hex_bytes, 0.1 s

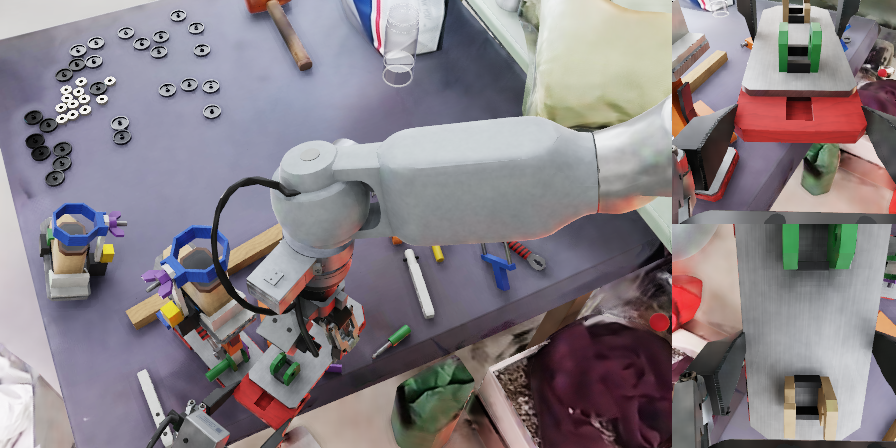R -31 837 365, -6 100 -8, -80 0 60, 76. L -91 839 284, 56 34 76, 80 0 -59, 80. Camera 1030, 0 84 55, 100 0 0

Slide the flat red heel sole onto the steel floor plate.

8057FB8008008008005EF80B80081E800800800551
